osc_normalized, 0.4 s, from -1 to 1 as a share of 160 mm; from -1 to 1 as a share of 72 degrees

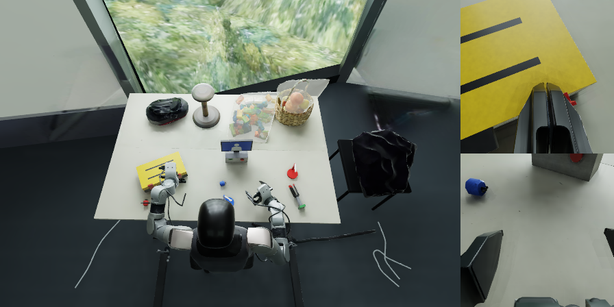R 283 -148 41, 76 55 -35, 58 -81 -1, 83. L 350 239 74, 74 1 -67, 2 -100 0, 0. Camera -144 -41 1193, 47 1 -88, 1 -100 0

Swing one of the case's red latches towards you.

[0.000, 0.000, 0.000, 0.000, 0.000, 0.000, -1.00, -0.224, -0.106, -0.105, -0.003, 0.000, -0.002, 1.00]
